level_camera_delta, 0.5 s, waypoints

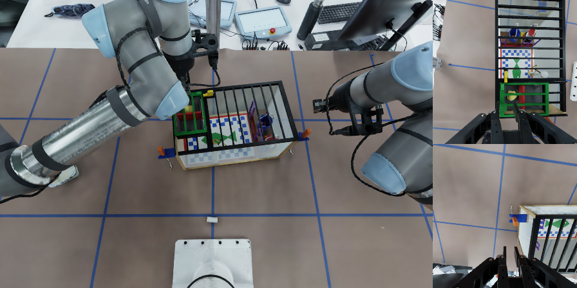R 330 543 323, -4 95 30, -99 0 -13, 22. L -89 540 390, 0 100 -1, 12 -1 -99, 34. Camera 796, 1 94 35, 100 -1 0

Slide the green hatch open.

R500500500500500500499 L484499505500500500499
